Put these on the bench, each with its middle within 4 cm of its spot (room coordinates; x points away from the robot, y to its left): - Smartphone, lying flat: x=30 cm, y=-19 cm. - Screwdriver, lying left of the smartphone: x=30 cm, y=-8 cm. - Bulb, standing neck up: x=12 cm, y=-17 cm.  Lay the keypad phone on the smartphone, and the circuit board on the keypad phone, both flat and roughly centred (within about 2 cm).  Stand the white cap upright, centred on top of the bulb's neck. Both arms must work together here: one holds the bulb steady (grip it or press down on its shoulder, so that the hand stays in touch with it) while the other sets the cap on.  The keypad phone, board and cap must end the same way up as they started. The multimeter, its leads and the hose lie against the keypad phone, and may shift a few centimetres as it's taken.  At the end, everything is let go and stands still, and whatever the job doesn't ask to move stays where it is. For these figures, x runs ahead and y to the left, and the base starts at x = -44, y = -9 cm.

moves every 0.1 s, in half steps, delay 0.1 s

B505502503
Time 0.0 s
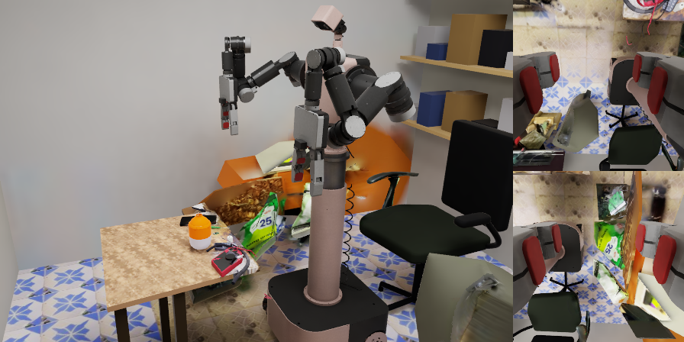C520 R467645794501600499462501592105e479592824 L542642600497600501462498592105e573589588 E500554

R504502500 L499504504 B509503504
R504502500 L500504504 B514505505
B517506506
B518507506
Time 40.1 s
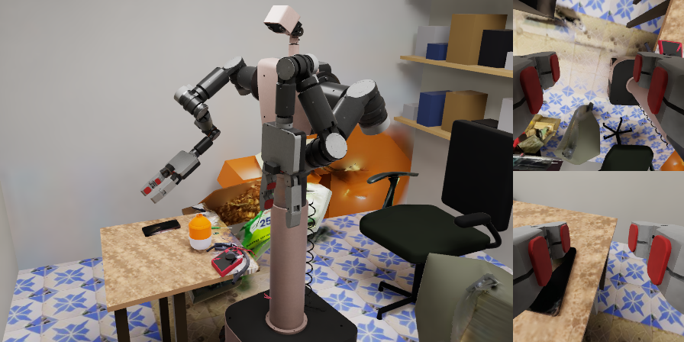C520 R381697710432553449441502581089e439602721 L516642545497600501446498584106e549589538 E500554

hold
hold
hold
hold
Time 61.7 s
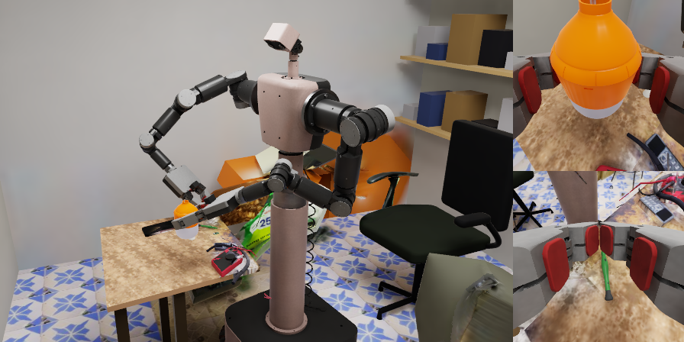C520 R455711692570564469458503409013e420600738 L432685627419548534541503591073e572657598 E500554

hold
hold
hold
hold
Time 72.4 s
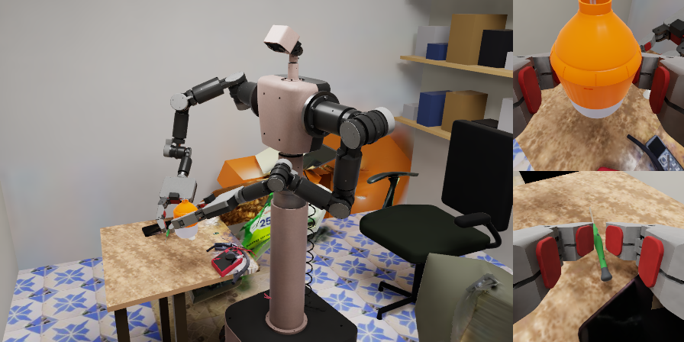C520 R408718666488553416401502516014e416605763 L432684627419547534540503591073e571659599 E500554

R498518496
R496524495
R499516497500502500500
R503504499500502500532
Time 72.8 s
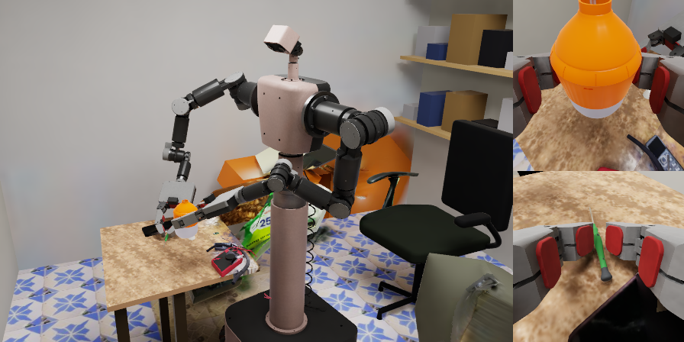C520 R407722665488553416401502516014e417608761 L432684627419547534540503591073e571659599 E500554

R502500501500500500532
R499500502500500500510
R501500503
R503482502
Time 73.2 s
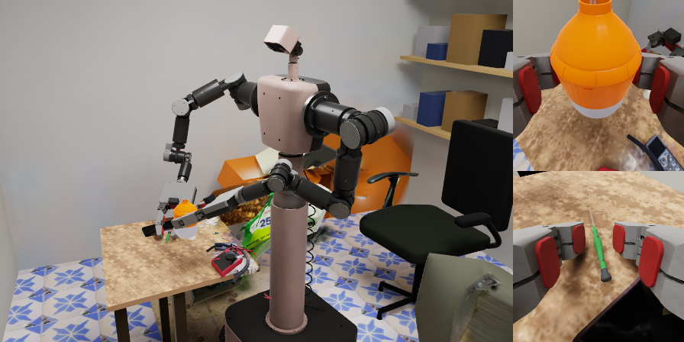C520 R408723665487553416401502516042e417609761 L432684627419547534540503591073e571659599 E500554

R502466501500500500505
R501464503500500500509
R504470505500500500510
R506476506500500500520
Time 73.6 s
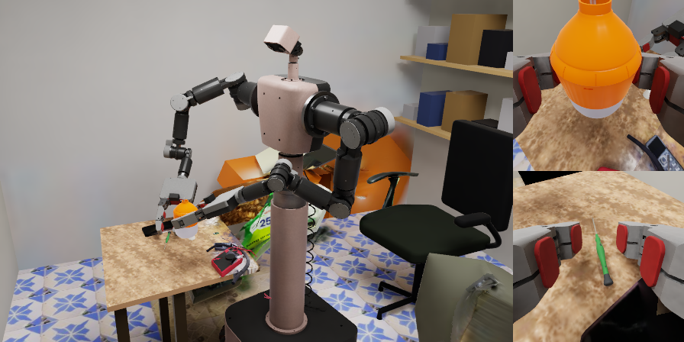C520 R409717665488553416401503516052e416604763 L432684627419547534540503591073e571659599 E500554

R506478506500500500522
R507480507500500500523
R507480507500500500517
R507482507500500500523
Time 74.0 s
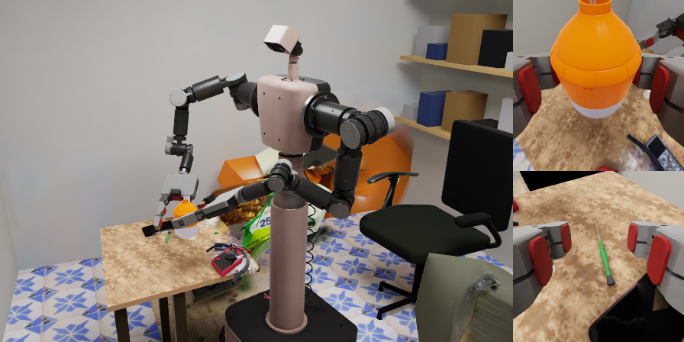C520 R411713666488553416401503516087e415600765 L432684627419547534540503591073e571659599 E500554

R507482507500500500517
R505490503500500500506
hold
hold
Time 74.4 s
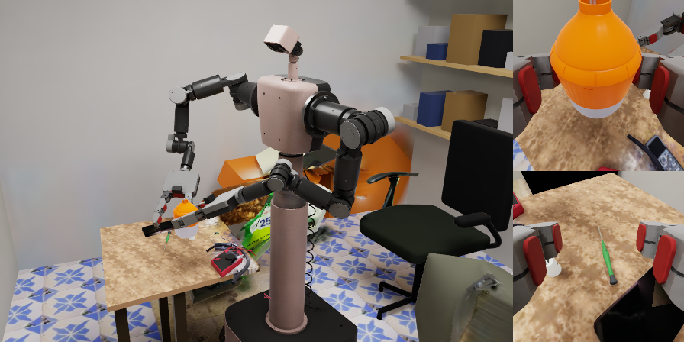C520 R412710667488553416401503516106e415598767 L432684627419547534540503591073e571659599 E500554

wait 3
R516502493499496502500e501506498
R557508472494486501500e505528492
R611516451489474498500e511552483
R652518442485466498500e517572477
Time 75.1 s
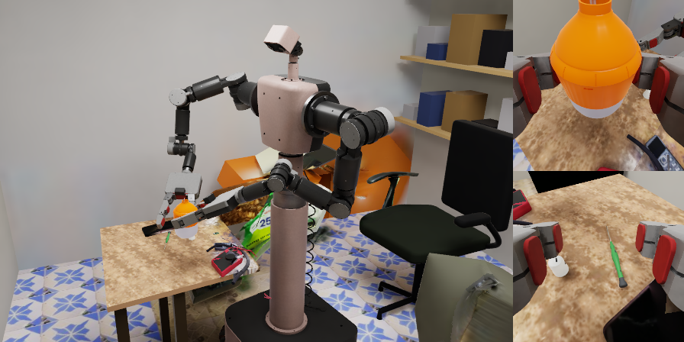C520 R420712664493551414400502509106e416602766 L432684627419547534541503591073e571659599 E500554

R670518443482466498500e526582476
R672516452482468498500e534584479
R656512465483472497500e537576483
R623506477486480496500e533560488
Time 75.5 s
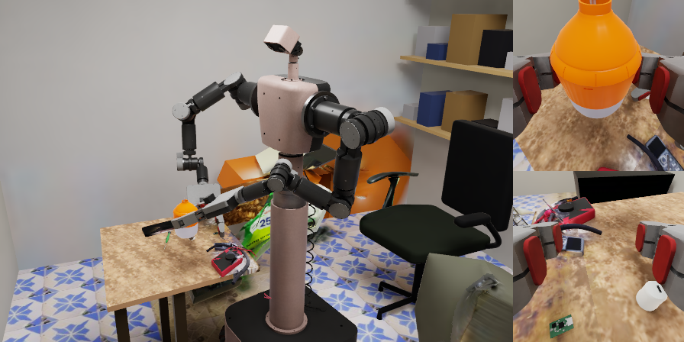C520 R454715653516539409401502484106e421618762 L432684627419547534541503591073e571659599 E500554

R576504488492488497500e522536495
R529500495e508512498
R506498499
hold
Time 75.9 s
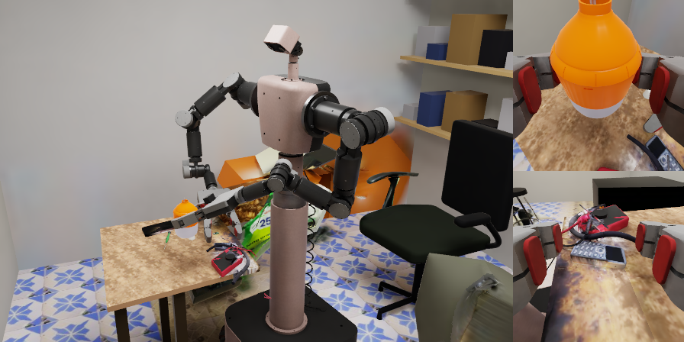C520 R468716651524534409403503476106e425625760 L432684627419547534541503591073e571659599 E500554

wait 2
R500506496
R503512492
R505514492
R504512493500502500500
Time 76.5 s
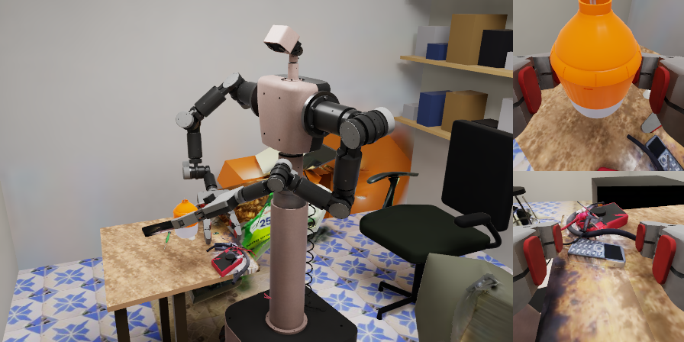C520 R468718650523534409403502476106e426627759 L432684627419547534541503591073e571659599 E500554

R503508495
R502508497
R499510497
R502508497
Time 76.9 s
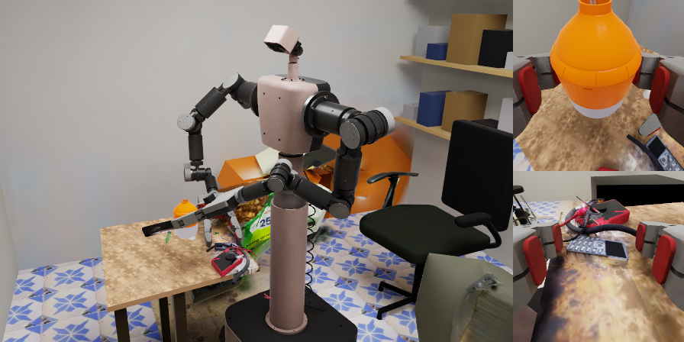C520 R468720649523534409403502477106e427629758 L432684627419547534541503591073e571659599 E500554

R502508497
R502508497
R502506497
R501504498
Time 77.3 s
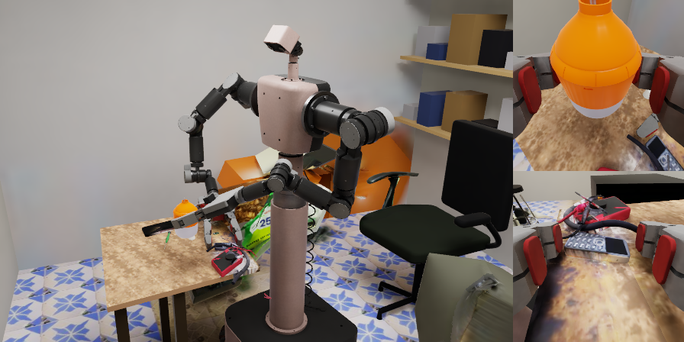C520 R469722648522535409403502477106e429630758 L432684627419547534541503591073e571659599 E500554

R501504498
R498502499500500500496
R496500500
R496500500
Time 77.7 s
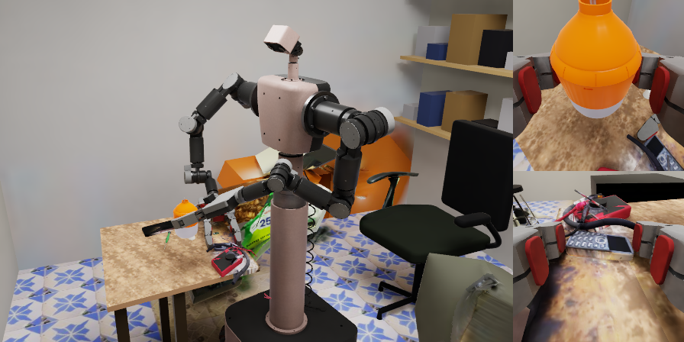C520 R468723648522534409403502477100e429631757 L432684627419547534541503591073e571659599 E500554

R496500500500500500496
R496498500
R496498500500500500507
R496500500
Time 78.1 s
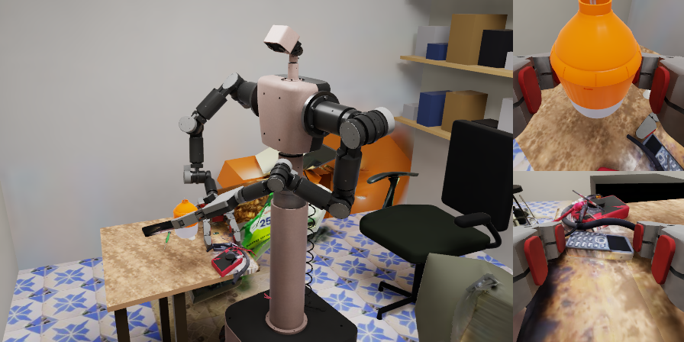C520 R468723648522534409403502477095e429631757 L432684627419547534541503591073e571659599 E500554

hold
R496498500
R496498500
R496500500
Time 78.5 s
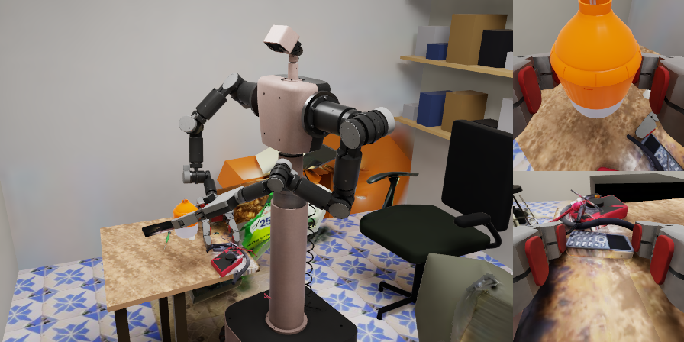C520 R467723648522534409403503477095e429631757 L432684627419547534541503591073e571659599 E500554

R494500501
hold
hold
hold
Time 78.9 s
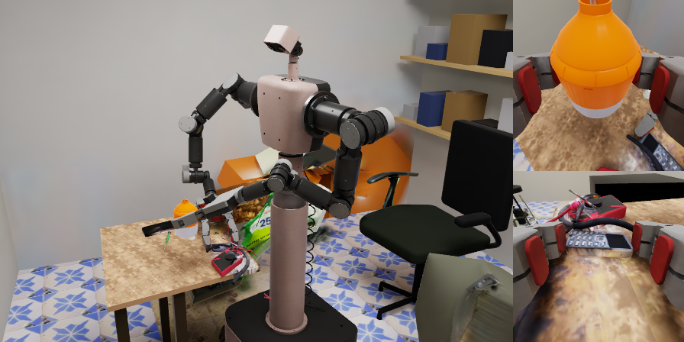C520 R466723648522534409403503477095e429631756 L432684627419547534541503591073e571659599 E500554

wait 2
R501500498500500500491
R498502499500500500491
R496502502500500500496
R497500508500500500487
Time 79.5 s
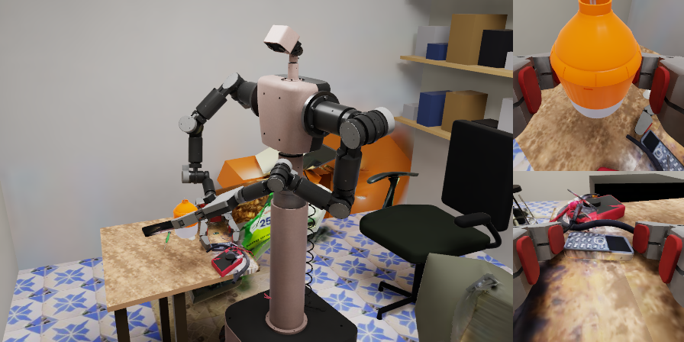C520 R465723648522534409403502477082e429631756 L432684627419547534541503591073e571659599 E500554

R499500516
R499500521500500500505
R499498525500500500505
R499496528500500500505
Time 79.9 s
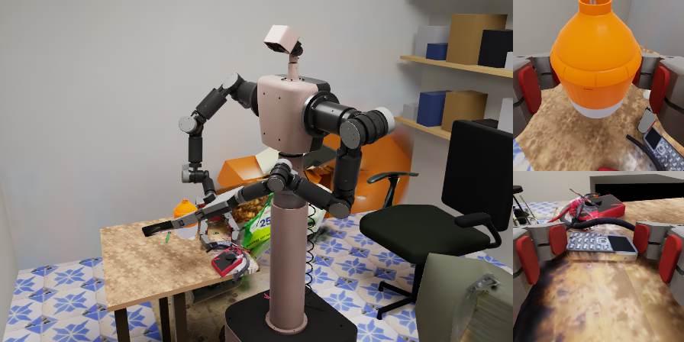C520 R465723650523534409403503477076e429630758 L432684627419547534541503591073e571659599 E500554

R498498522500500500505
R498484511500500500505
R501470503500500500505
R496454510499500502505
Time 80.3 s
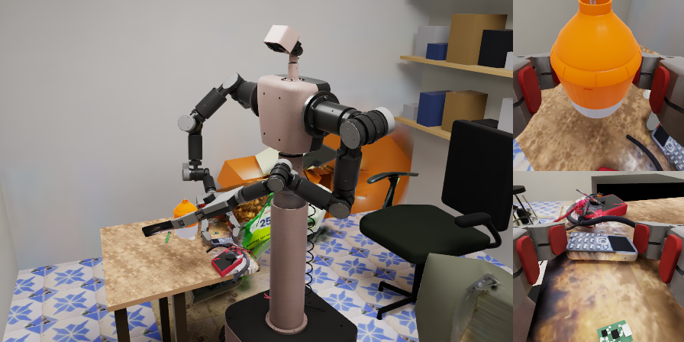C520 R466721654523534409403503476076e427628761 L432684627419547534541503591073e571659599 E500554

R493444519499500502505
R493454519500500500505
R492468516500500500505
R494484510500502500505
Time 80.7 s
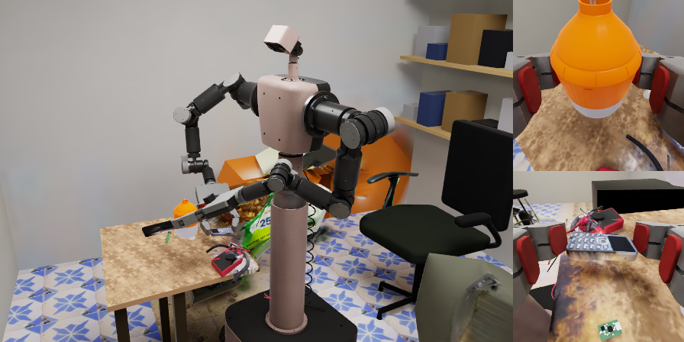C520 R465711658523534409403502476076e423621765 L432684627419547534540503591073e571659599 E500554

R498496503502502501505
R500500500500500500505
R500498500500500500505
R500500500500500500505
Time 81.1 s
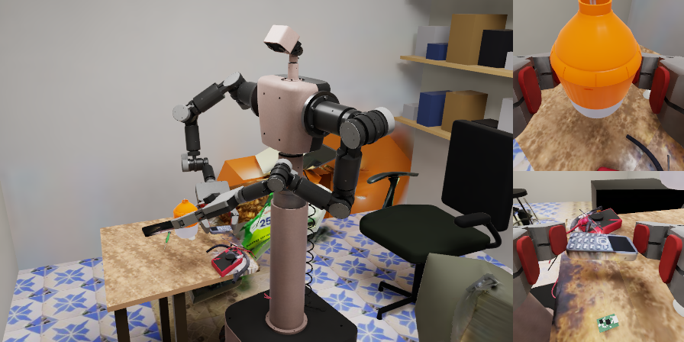C520 R464710659522534409403502477076e422620767 L432684627419547534540503591073e571659599 E500554

R503498499500500500505
R500500500500500500505
R500498500500500500505
R500498500500500500505
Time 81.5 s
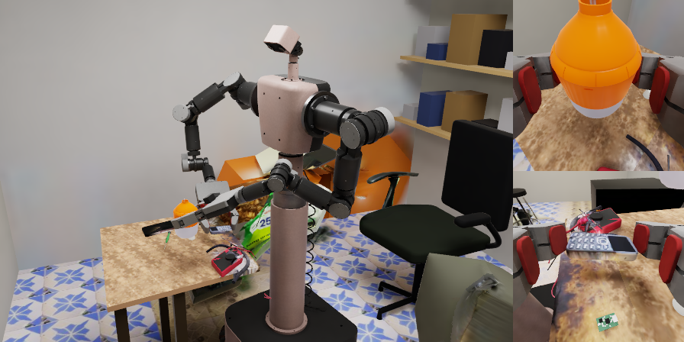C520 R464710659522535409403502477076e422620767 L432684627419547534540503591073e571659599 E500554

R500498500500500500505
R500500500500500500505
R500500500500500500505
R485496498498502499505e501500506
R444490496494510499505e505504522
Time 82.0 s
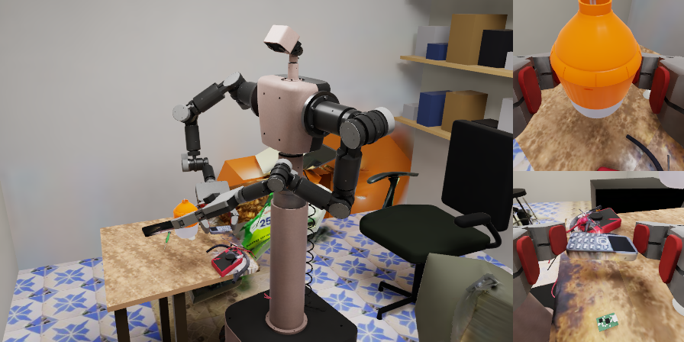C520 R464710659522534409403502477076e422620768 L432684627419547534540503591073e571659599 E500554

R390486502491520499505e512508541
R346490524491528499505e517508556
R320500555493530500505e521508565
R310514589499530502505e524504567
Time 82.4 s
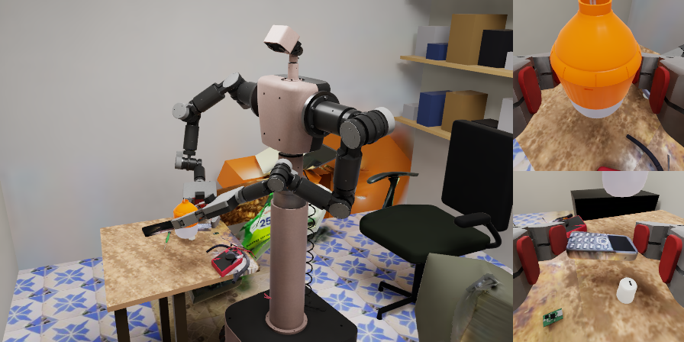C520 R439707661509528404400503492077e424621776 L432684627419547534540503591073e571659599 E500554

R316524616506528501505e523496564
R341524625512526500505e520490555
R379522613512520500505e516488543
R429512576507512500505e510494525
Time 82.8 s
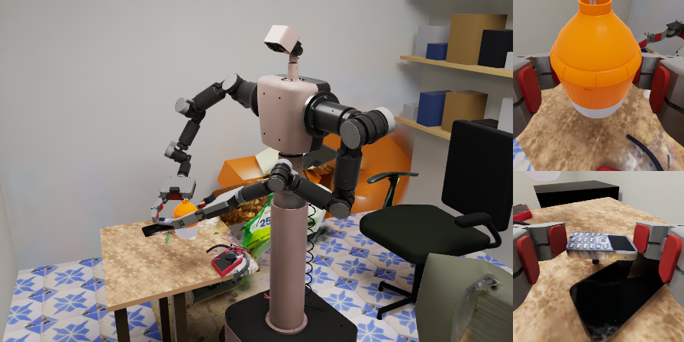C520 R404712684490532406401503512077e429621787 L432684627419547534540503591073e571659599 E500554

R474504531503506502505e504496509
R495500504500502500505
R500500500500500500505
R500500500500498500505
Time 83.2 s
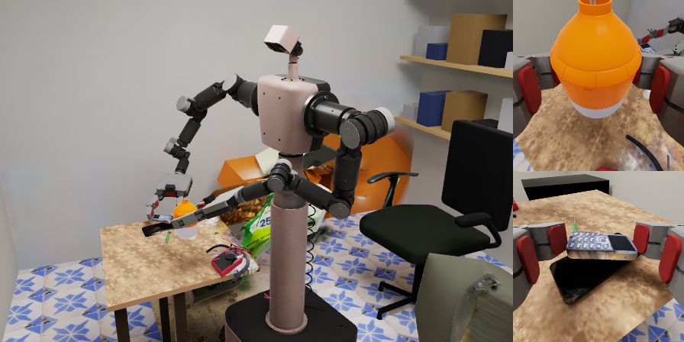C520 R398714691486535407401503516077e430620790 L432684627419547534541503591073e571659599 E500554

R500498500500500500505
R500498500500500500505
R500498500500500500505
R500500500500500500505
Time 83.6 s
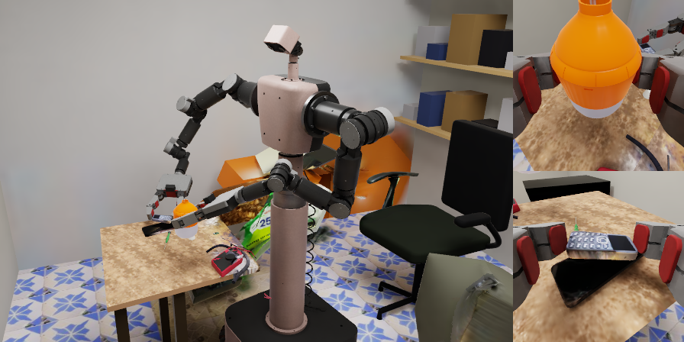C520 R398713691487534407401503515077e430620790 L432684627419547534541503591073e571659599 E500554

R500500500500500500505
R500498500500500500505
R500498500500500500505
R500500500500500500505
R500500500500500500505
R500498500500500500505
R500498500500500500505
R500500500500500500505
R500500500500500500505
R500498500500500500505
R500498500500500500505
R500500500500500500505
R500498500500500500505
R500498500500500500505
R497510501500500500505
R496522500500500500505
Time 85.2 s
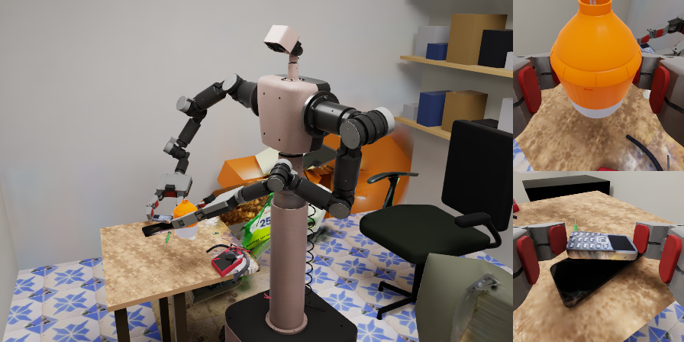C520 R398714691486534407401502515077e430621790 L432684627419547534541503591073e571659599 E500554

R496518500500500500505
R499518497500500500505
R498524496500502500505
R500516496500500500505
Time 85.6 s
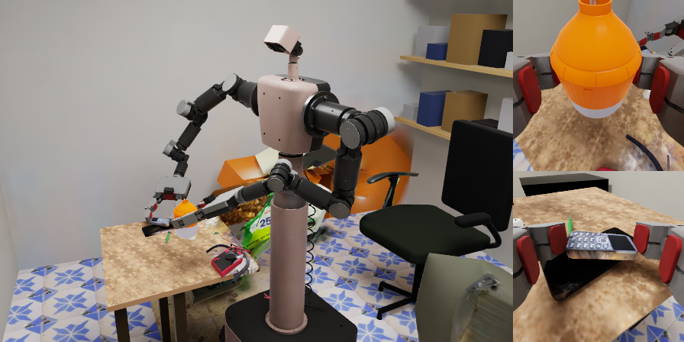C520 R396718691486534407401502516077e431625786 L432684627419547534541503591073e571659599 E500554

R500504500500500500540
R499500502500500500540
R501500503500500500517
hold
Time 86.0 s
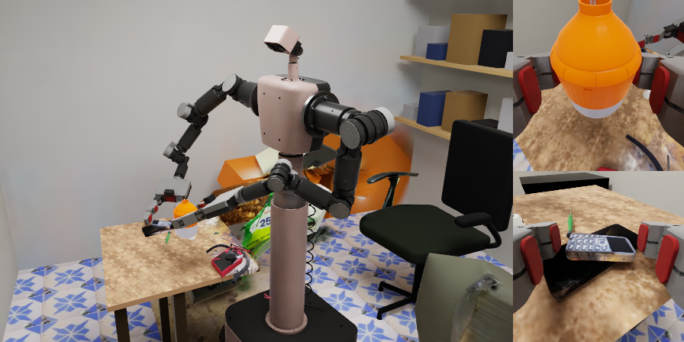C520 R397719691486535407401502516106e431627785 L432684627419547534541503591073e571659599 E500554

R501480503
R502462504
R512450522500500500491
R527446536500500500491
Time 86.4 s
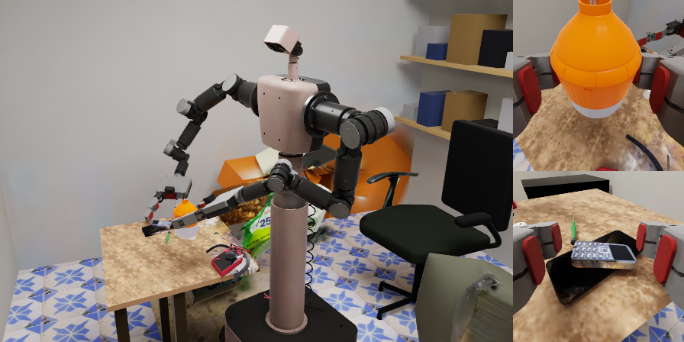C520 R398714691487534407401503515100e431622789 L432684627419547534540503591073e571659599 E500554

R524460536500500500494
R520472529
R507488516
R501496506
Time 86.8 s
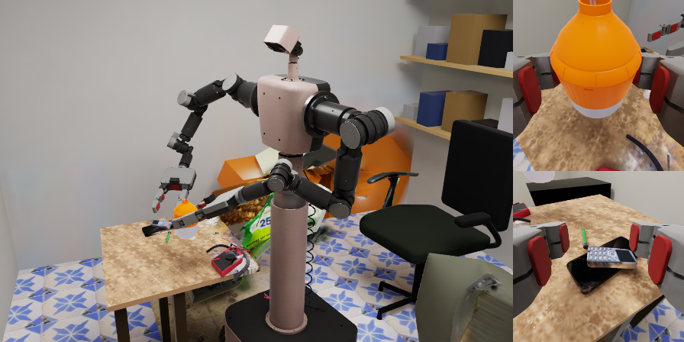C520 R403707697487534407401503515088e431614797 L432684627419547534540503591073e571659599 E500554

hold
hold
hold
hold
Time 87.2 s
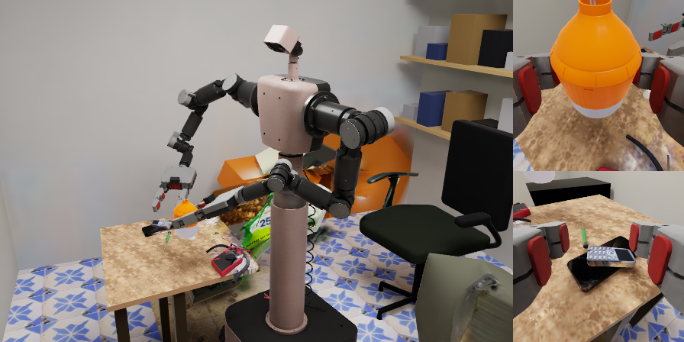C520 R403707698487534407401503515089e431613798 L432684627419547534541503591073e571659599 E500554

hold
R500500500500500500505
hold
hold
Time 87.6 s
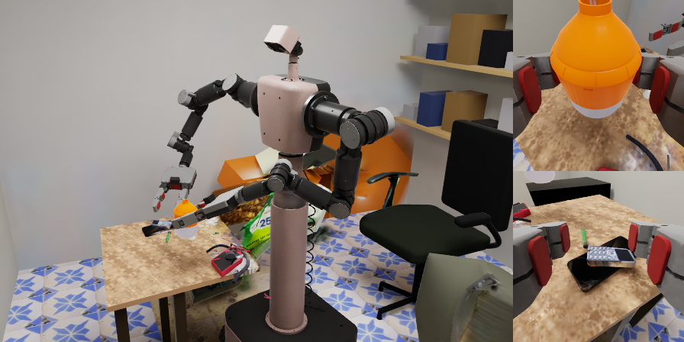C520 R403707698487534407401503515087e431613798 L432684627419547534541503591073e571659599 E500554

hold
hold
hold
hold
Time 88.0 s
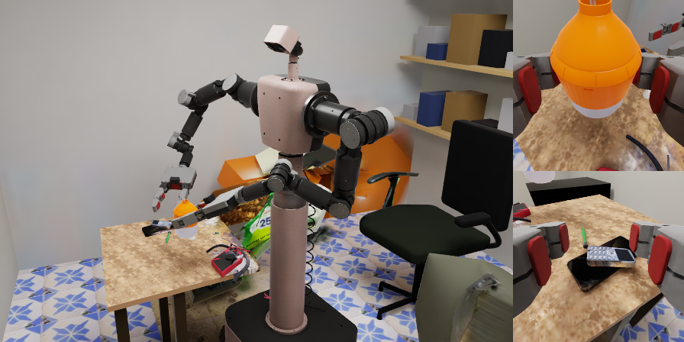C520 R403707698487534407401503515089e431613798 L432684627419547534541503591073e571659599 E500554

hold
R500498500500500500505
hold
hold
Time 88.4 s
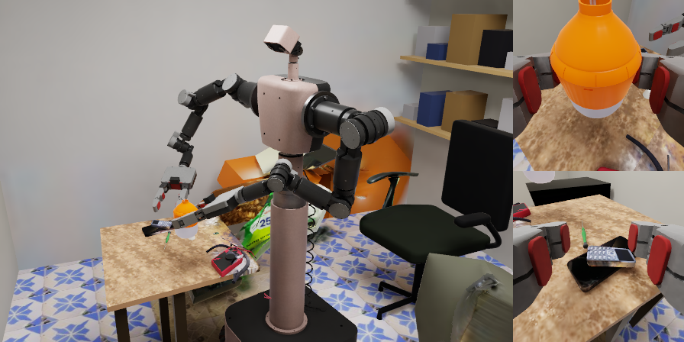C520 R403707698487534407401503515086e431613798 L432684627419547534541503591073e571659599 E500554

hold
hold
hold
hold
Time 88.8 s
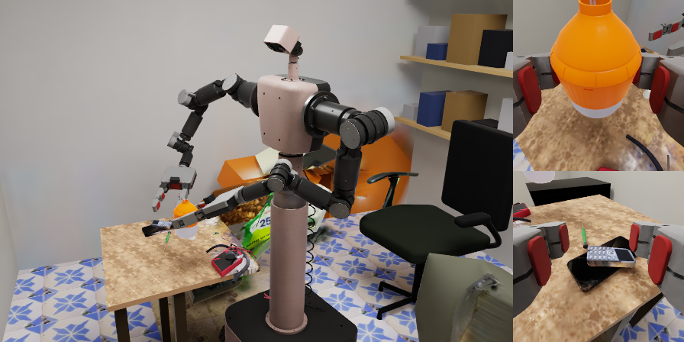C520 R403707698487534407401503515089e431613798 L432684627419547534541503591073e571659599 E500554

hold
R500500500500500500505
hold
hold
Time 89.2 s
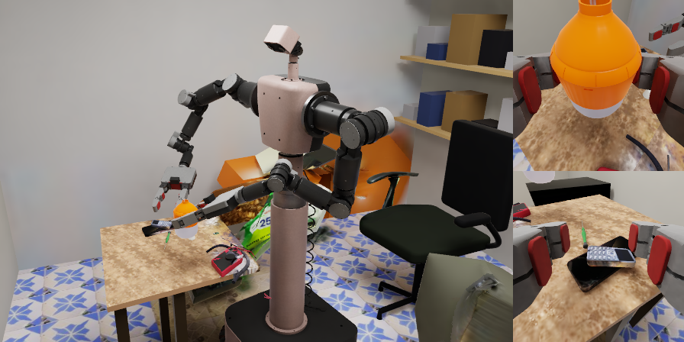C520 R403707698487534407401503515087e431613798 L432684627419547534541503591073e571659599 E500554

hold
hold
hold
hold
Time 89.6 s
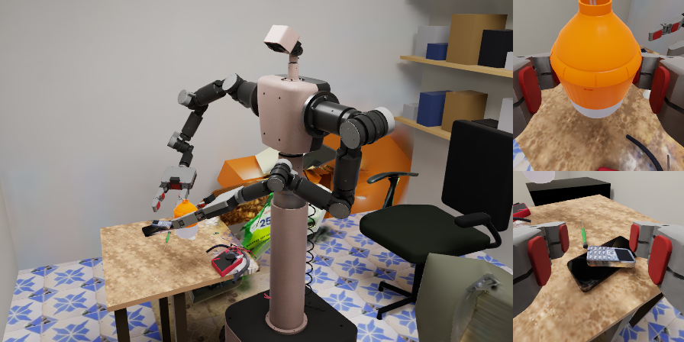C520 R403707698487534407401503515089e431613798 L432684627419547534541503591073e571659599 E500554

hold
R500498500500500500505
hold
hold
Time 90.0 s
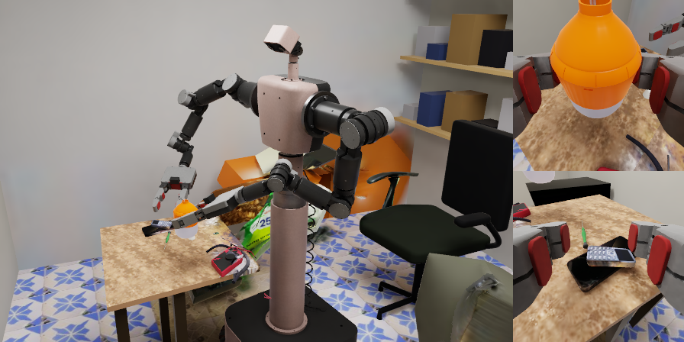C520 R403707698487534407401503515087e431613798 L432684627419547534541503591073e571659599 E500554

hold
hold
hold
hold
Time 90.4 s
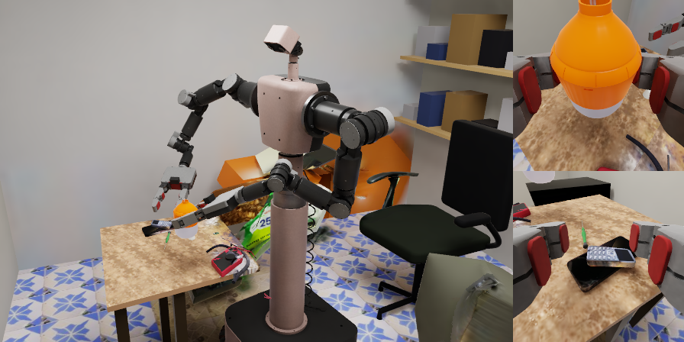C520 R403707698487534407401503515089e431613798 L432684627419547534541503591073e571659599 E500554

hold
R500500500500500500505
hold
hold
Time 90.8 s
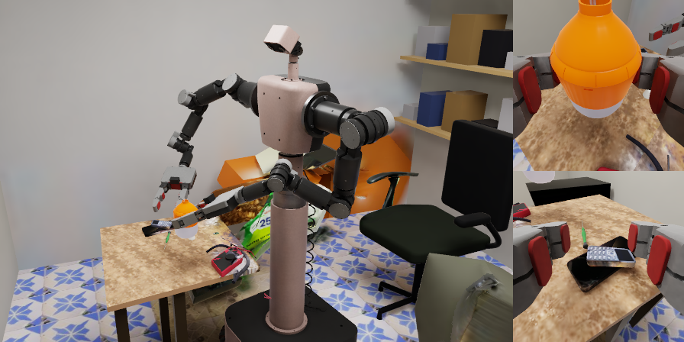C520 R403707698487534407401503515087e431613798 L432684627419547534541503591073e571659599 E500554

hold
hold
hold
hold
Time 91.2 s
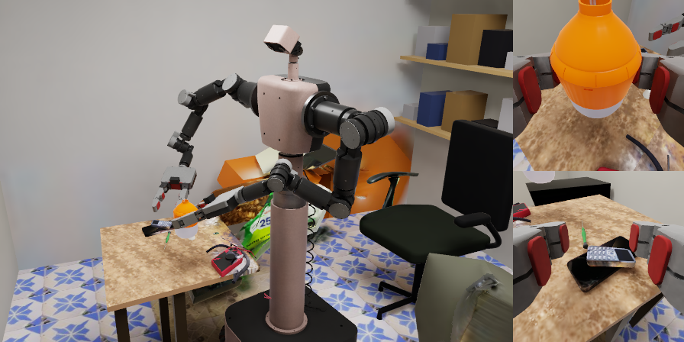C520 R403707698487534407401503515089e431613798 L432684627419547534541503591073e571659599 E500554

hold
R500498500500500500506
hold
hold
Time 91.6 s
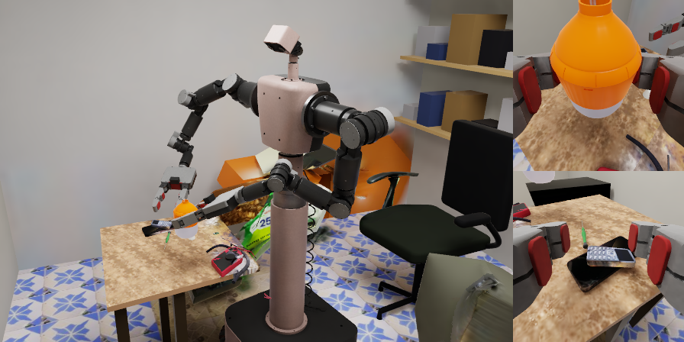C520 R403707698487534407401503515087e431613798 L432684627419547534541503591073e571659599 E500554

hold
R521506489499494502500e500508493
R577522461496478502500e499536471
R644538434490462501500e504568444
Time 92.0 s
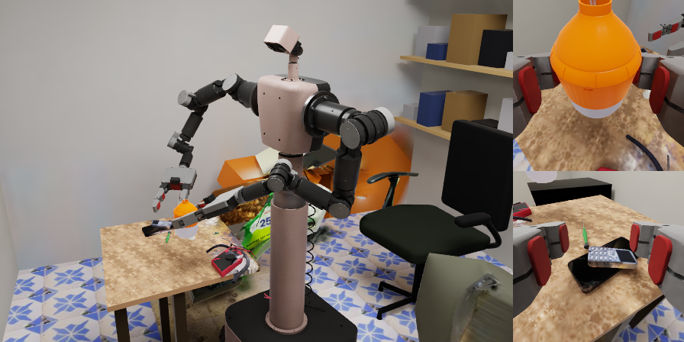C520 R406708696490533406401502511090e431616796 L432684627419547534541503591073e571659599 E500554

R695544426487452499500e514588424
R710538435485452498500e524586420
R685522453486460496500e530572429
R623510473492476495500e524544454
